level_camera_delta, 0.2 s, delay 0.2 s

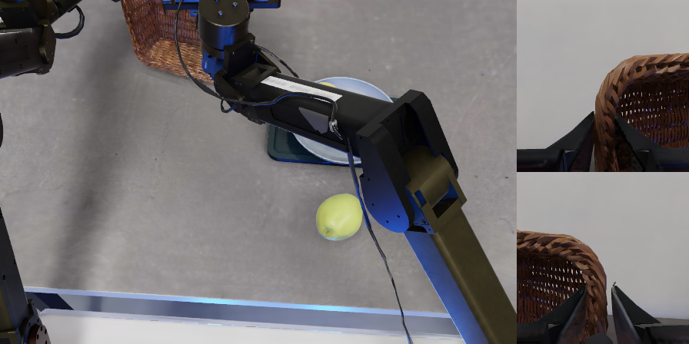R -56 458 668, -3 -9 100, 100 1 4, 20. L -227 463 724, 61 -8 79, 79 -1 -61, 13. Camera 720, 0 84 54, 100 0 0

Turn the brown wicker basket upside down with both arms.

R501517511528501490480 L498515508528500491487
